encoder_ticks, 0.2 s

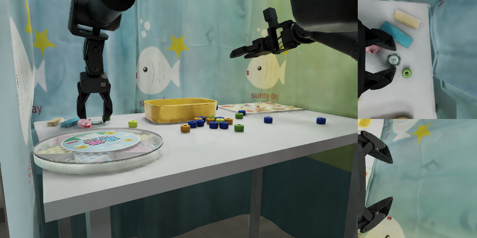R joints -1 -9 -1 -119 -9 41 7, 591 -225 219, 94 15 -29, 16 -99 -1, 92. L joints -48 37 -37 -56 39 64 -11, 568 396 10, 34 -6 -94, -17 -99 0, 51. Camera -363 626 194, 84 -50 -19, -51 -86 0
2036,1947,2032,695,1950,2515,2133,92,1507,2464,1633,1415,2495,2780,1924,51

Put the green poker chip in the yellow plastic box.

2036,1947,2032,695,1950,2515,2133,92,1506,2460,1629,1423,2492,2774,1921,50
